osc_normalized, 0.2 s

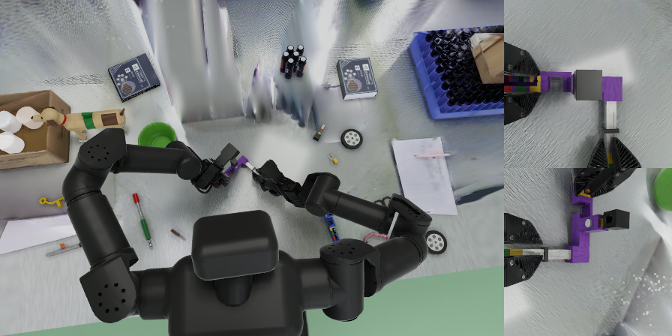R 391 -73 33, 50 51 -70, 71 -70 0, 14. L 375 61 30, 19 -17 -97, -70 -71 -1, 20. Camera 43 -41 1224, 30 -1 -96, -4 -100 -1

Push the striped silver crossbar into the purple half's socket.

[0.003, 0.001, 0.000, 0.000, 0.000, 0.000, 1.00, -0.004, -0.009, 0.002, -0.006, 0.002, -0.001, 1.00]
